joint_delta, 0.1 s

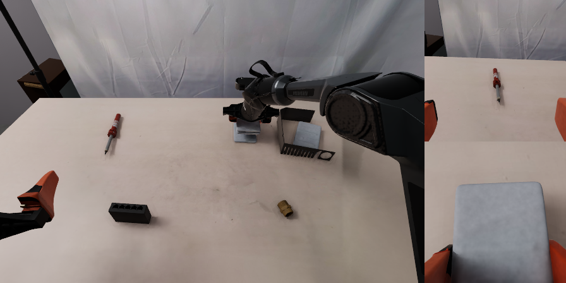R joints 23 133 -96 -29 30 48, 535 -131 49, 56 -5 -83, -8 -100 0, 74. L joints 1 0 1 0 14 0, 187 307 201, 99 5 -14, 5 -100 3, 100. Camera -15 -9 493, 71 -1 -71, -1 -100 0

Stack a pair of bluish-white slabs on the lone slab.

R500511508486483514460
